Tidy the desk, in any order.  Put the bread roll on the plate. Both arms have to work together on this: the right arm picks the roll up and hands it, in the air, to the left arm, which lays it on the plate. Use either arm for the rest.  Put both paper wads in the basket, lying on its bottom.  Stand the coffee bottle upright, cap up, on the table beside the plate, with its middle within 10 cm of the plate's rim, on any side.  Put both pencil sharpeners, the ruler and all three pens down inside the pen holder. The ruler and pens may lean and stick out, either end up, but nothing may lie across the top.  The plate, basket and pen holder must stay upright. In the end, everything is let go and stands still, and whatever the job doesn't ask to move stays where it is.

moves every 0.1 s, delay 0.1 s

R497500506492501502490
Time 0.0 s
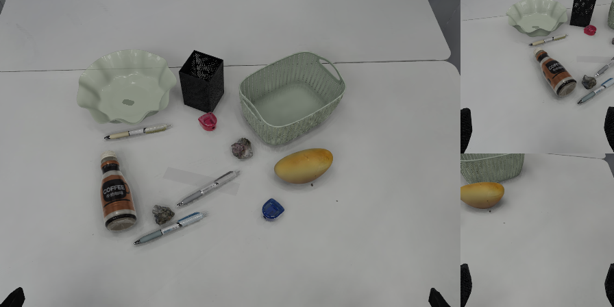C559 R573617275500558582599491506099 L423611275510553584599502487099

R494501511485501504490
R491500517480503507495
R490497520479504508500
R487497523480505510500
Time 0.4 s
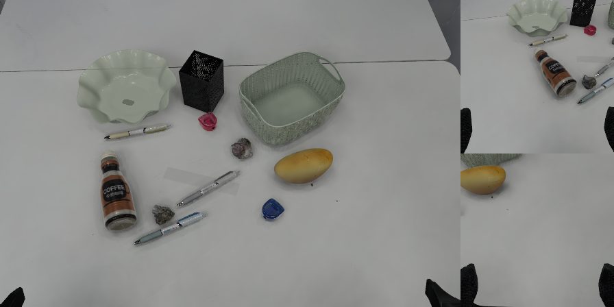C559 R571618278499571570600497505089 L423611275510553584599502487099

R486497525480505511500
R485497528481507512500
R484497531482507513500
R482498533483509513500
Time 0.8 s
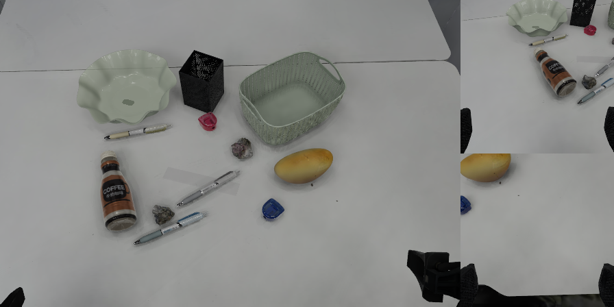C559 R566618286493585552600510498089 L423611275510553584599502487099

R481499534484510514500
R483503533484512514500
R484507532484512513500
R486511530484513513500
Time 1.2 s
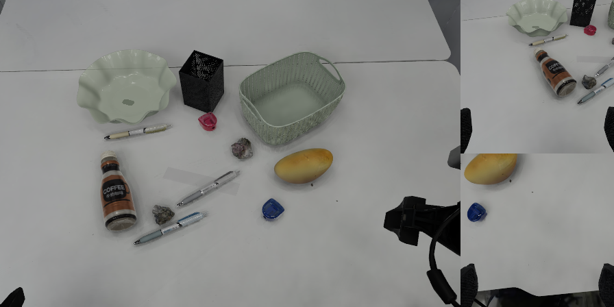C559 R561619297484592535596522484089 L423611275510553584599502487099

R488514529483514512500
R489516529484515512500
R489517529484515511500
R489518530484516511500
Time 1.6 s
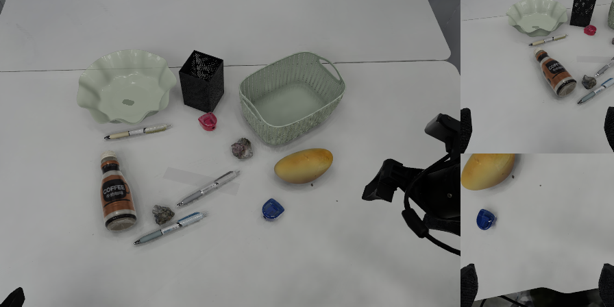C559 R557625306476595519589529464089 L423611275510553584599502487099

R489518532485516512500
R489519533485516512500
R488519534486517512500
R488519535486517511500
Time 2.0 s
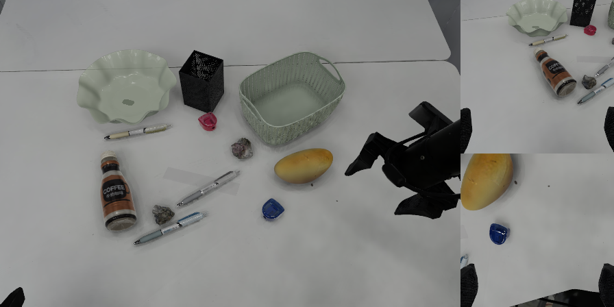C559 R553632317466594507577532444089 L423611275510553584599502487099

R487520535486518511500
R487521535487518511500
R487521535487518512500
R491513525491513508500
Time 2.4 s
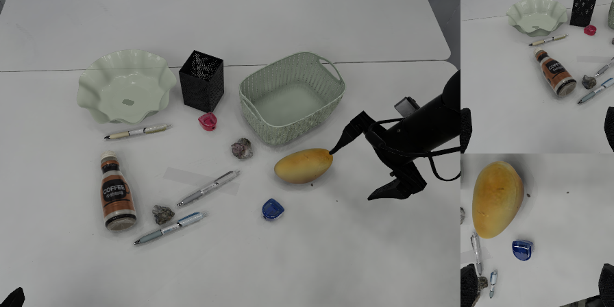C559 R549639328456590500560529426089 L423611275510553584599502487099

R492512524492512507500
R492512524493511507500
R492513525493512507500
R495508516495508505500
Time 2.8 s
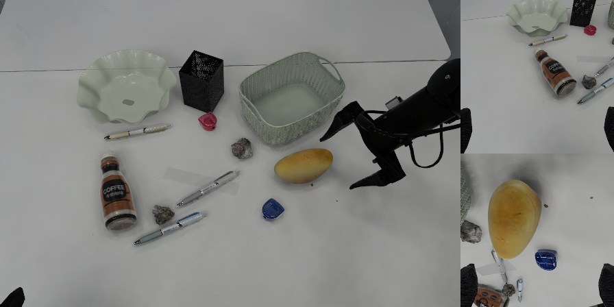C559 R545645336449586499547526416089 L423611275510553584599502487099

R496506515496507504500
R497506515496506504500
R497506515496506504500
R497506512496506504500
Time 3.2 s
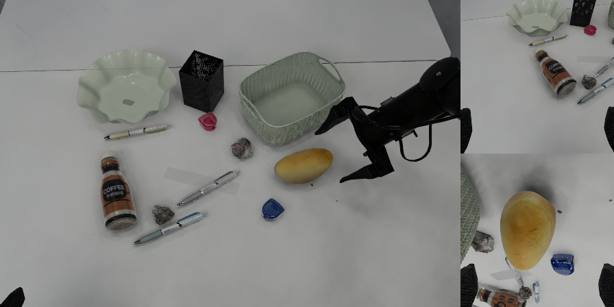C559 R544647340445584499539524411089 L423611275510553584599502487099

R497504510497505504500
R497504509497504503500
R498503509497504503500
R498503509497504503500
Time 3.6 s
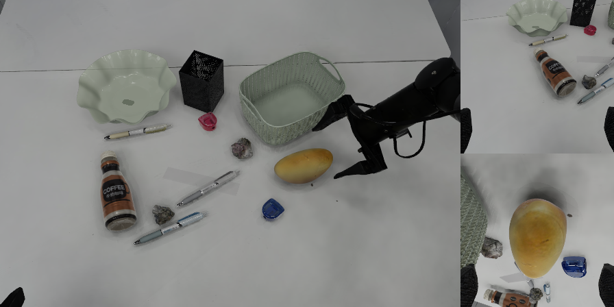C559 R543649343443582499534522409089 L423611275510553584599502487099

R498503507498504503500
R499501505498502502500
R500500503
R500500503
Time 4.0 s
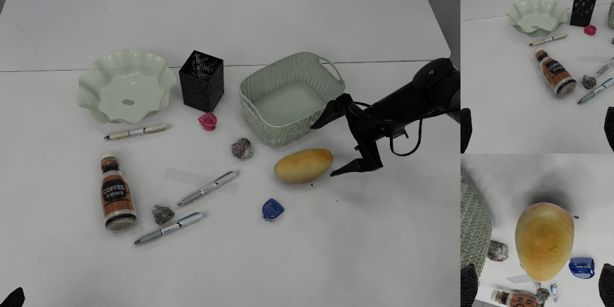C559 R542650345441581499531521407089 L423611275510553584599502487099

R500500501
hold
hold
hold
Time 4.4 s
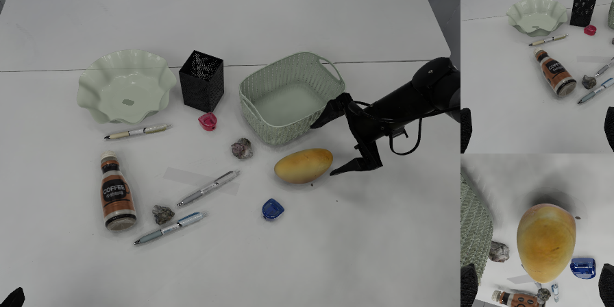C559 R542651345441581499531521407089 L423611275510553584599502487099

hold
hold
hold
R497510500
R493519500
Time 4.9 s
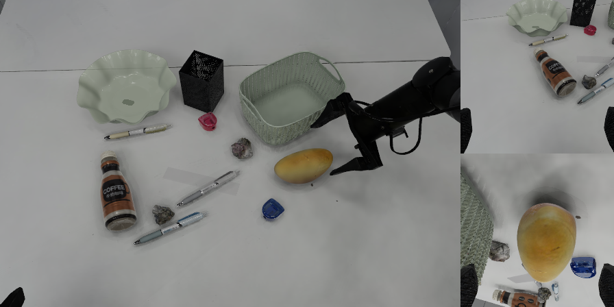C559 R542651345441580499530521407089 L423611275510553584599502487099

R492524500
R494519499
R494517498500500500500
R494515498
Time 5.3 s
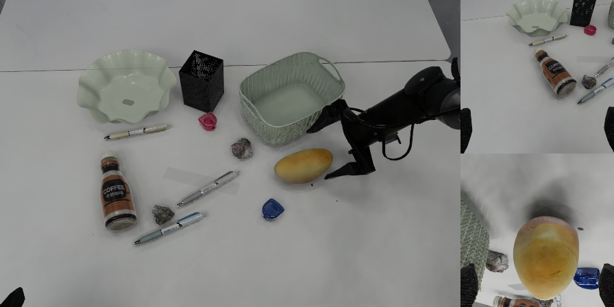C559 R541656346440580499529520406089 L423611275510553584599502487099

R494515498
R494514498
R495513498
R496513497
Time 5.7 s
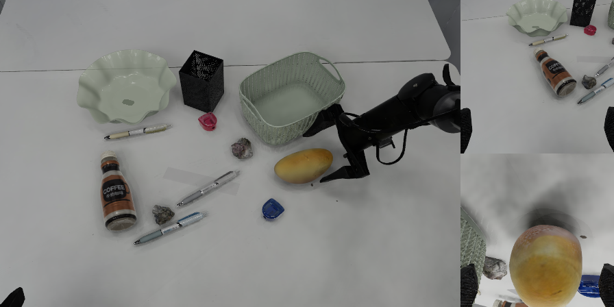C559 R539660346440580499528520406089 L423611275510553584599502487099

R496513497
R495512497
R496509497
R497506497
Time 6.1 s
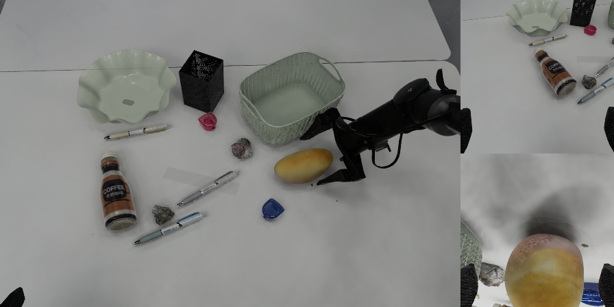C559 R538662346440580499528520406089 L423611275510553584599502487099

R498505498
R499505497
R499504497
R499503498
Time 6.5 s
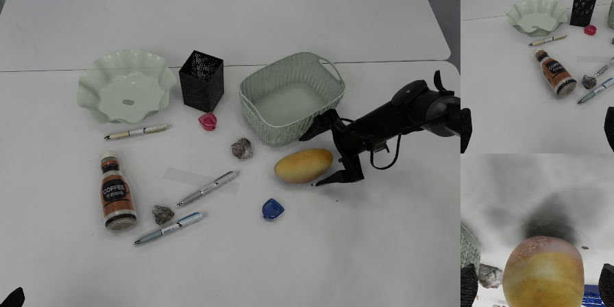C559 R538663345440580499528520406089 L423611275510553584599502487099

R499502499
hold
hold
R500500500500501500460
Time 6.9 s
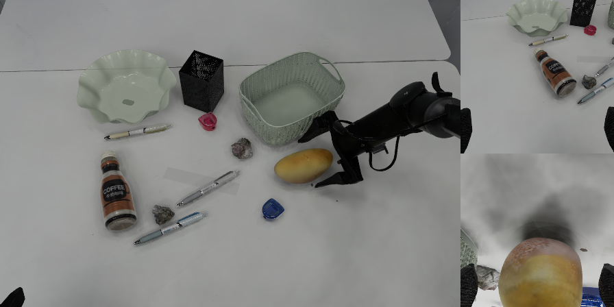C559 R538664345440580499529520406089 L423611275510553584599502487099

R500500500500501500460
R500500500500500500470
R500499500500500500486
R500499500500500500489
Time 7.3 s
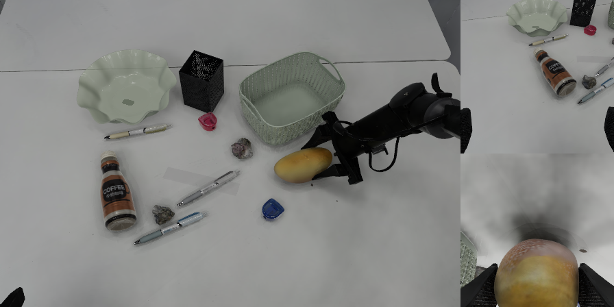C559 R538664345440580499528520406055 L423611275510553584599502487099

R500499500500500500489
R500499500500500500489
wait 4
R502488500 L505503507494505502486
R504476499 L510505514488510504486
R490471495499499499490 L512506517485513504493
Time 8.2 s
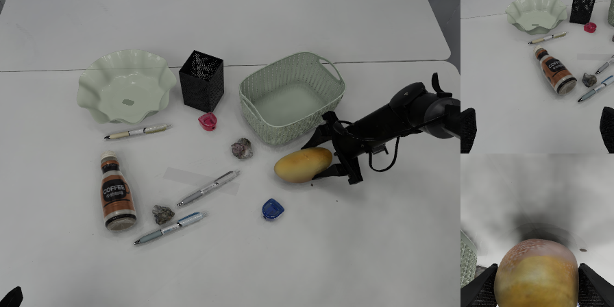C559 R538663345440580499528520406054 L424612276511557582599503484089

R476471493 L514503518487514503500
R468475493499498498490 L513501517490512502500
R463479492499497498490 L513501518491512501500
R462482492500498498490 L513501518492513501500
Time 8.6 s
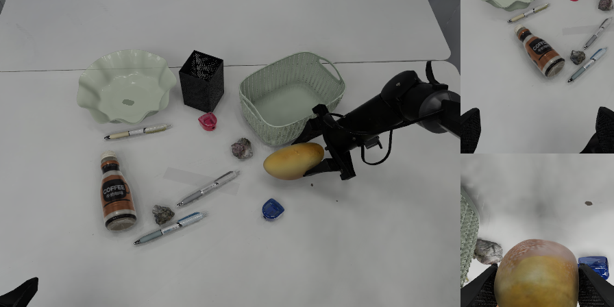C559 R530656343441581497530518406054 L428615280519570568595504470086

R461483491500498498490 L513501519492512501500
R473487495 L510499515495509500500
R473487498 L511500516495509500500
R469486498503500499490 L513501518495511500500
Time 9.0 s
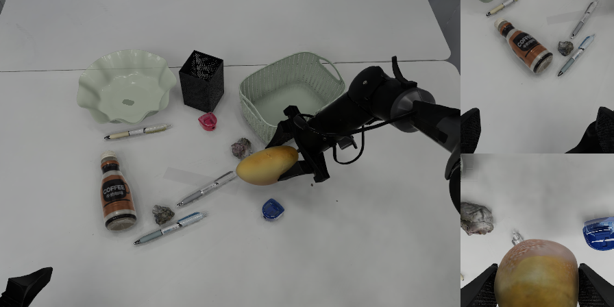C559 R518652338443582492533514407054 L431616285525577558591502458086

R464484498504500499490 L514502521494513500500
R471486499503500499490 L511500517496510499500
R471486499503500500490 L512501518497511499500
R468485498503500500490 L513502520497512499500
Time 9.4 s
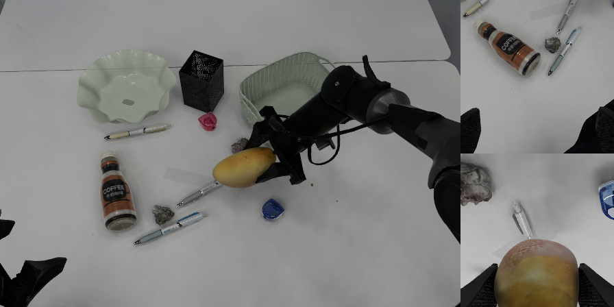C559 R507649336444582492534515407054 L434618289531582548585499447086

R464483498504501500490 L515503523496514499500
R471486499503501500490 L512502519498510499500
R471486499503501501490 L513502520499510498500
R467485498503501502490 L516503522499512498500
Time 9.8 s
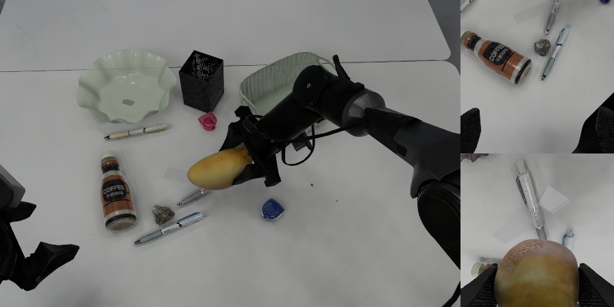C559 R496646333444582492535515407054 L438619295537584540577497436086

R463485498503502502490 L519504526499515497500
R471489498503501501490 L515503520500511498500
R471490498502502501490 L515503521501511497500
R467490497502502502490 L517504524502513497500
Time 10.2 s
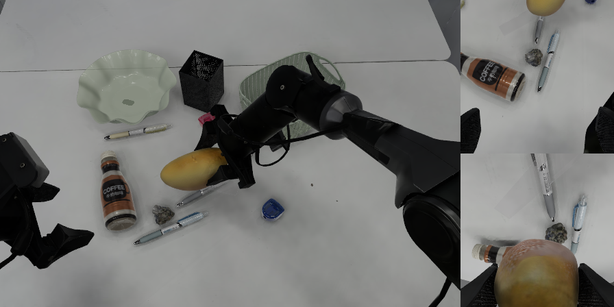C559 R486642331442582494535517408054 L442621301543584532568494426086

R462489497502503503490 L520505528502515497500
R470491498502502502490 L516503522502511497500
R484495501 L518504525504512497500
R495498505 L519505527505514496500
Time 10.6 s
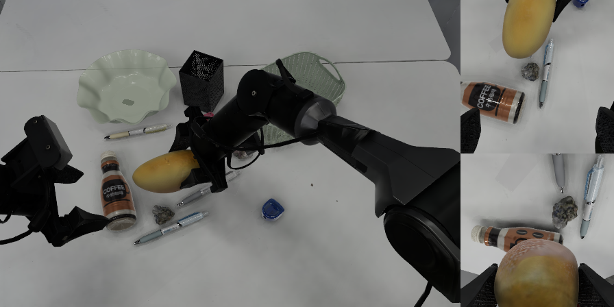C559 R475639328441580495533518407054 L447624309549583526556493418086

R499499507 L520506529506515496500
R500499507 L515503520504510497500
R500498507 L513502517504507497500
R500498507 L512502516504506497500
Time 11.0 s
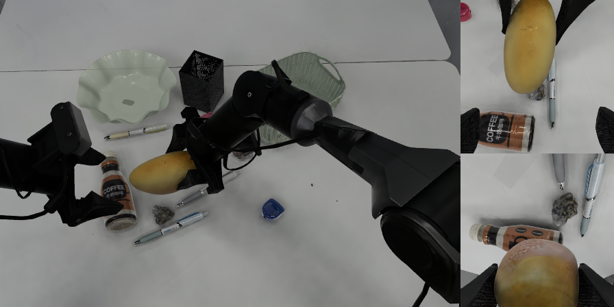C559 R474639328441581495533518407054 L452626316554581522544495410086

R500498505 L512503516504507498500
R500499504 L511502514504506498500
R500500502 L510501512503505498500
L509501511503504498500
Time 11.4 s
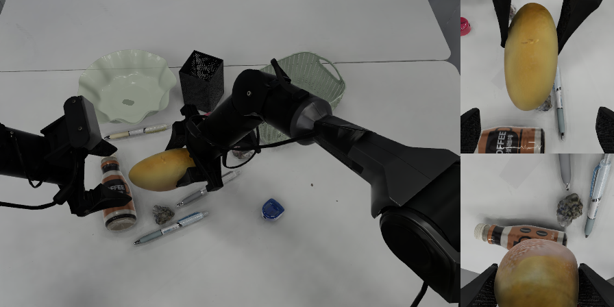C559 R474639329441581496533520408054 L454627320557579521537498407086

L509501510503503498500
L508501510502503498500
L508501510502503498500
L506500507502502498500
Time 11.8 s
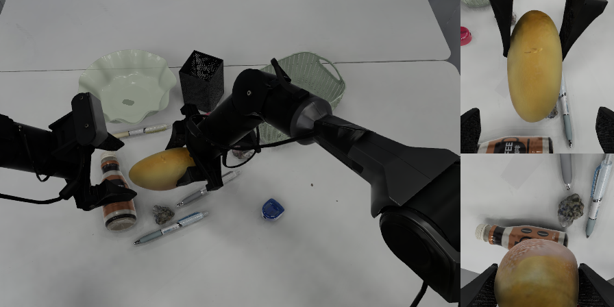C559 R474639329441581496532520407054 L456628322558578521533500406086

L505500504
L504499503
L504500502
L504500502
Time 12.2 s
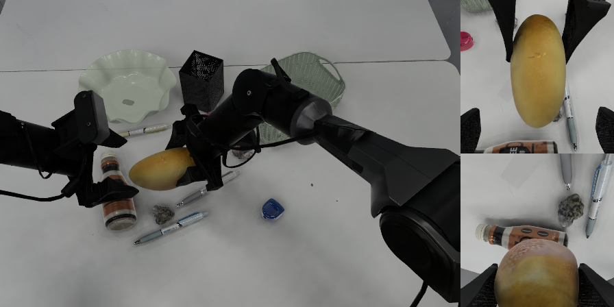C559 R474639329441581496532520407054 L457628323559578521532502405086

L504500502
L502500502
L501500501
L501499501
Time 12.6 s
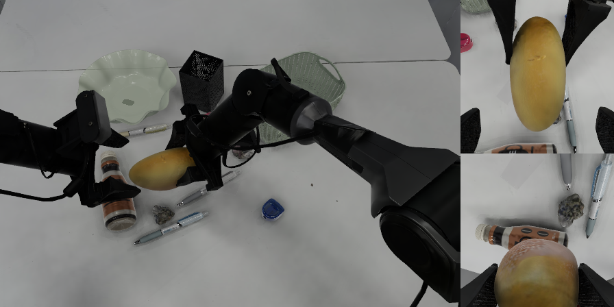C559 R474639329441581496532520407054 L457628324560577521532501405086

hold
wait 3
L507508503
L512515505
L514518505
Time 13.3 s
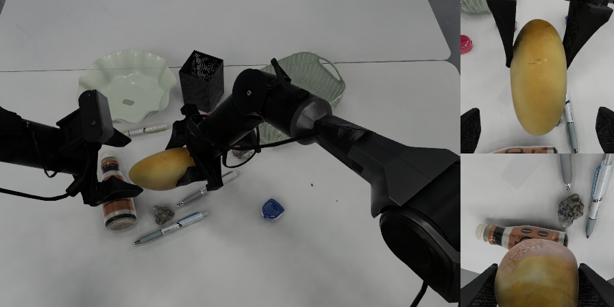C559 R474639329441581496532520407054 L459629325560577521532501405086

L509514502
L508513500
L507512500
L507512499
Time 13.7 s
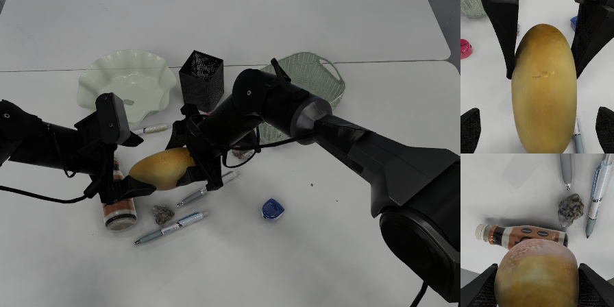C559 R474639329441581496532520407054 L463633327560577522532502405086

L506512499
L505511498
L505511498
L505510498
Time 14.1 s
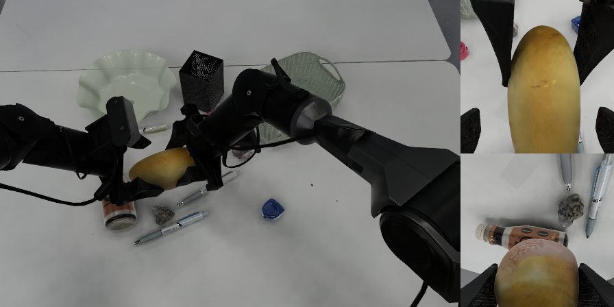C559 R474639329441581496532520407054 L465636327560577522532502405086

L504509498
L502507497
L500505497
L499504496
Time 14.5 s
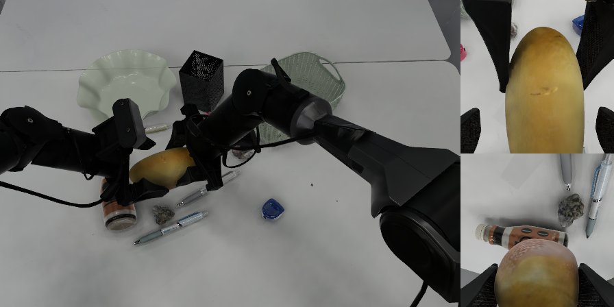C559 R474639329441581496532520407054 L466637328560577522532502405086

L499504496
L499504496
L499504496
L499503497
L500502498
hold
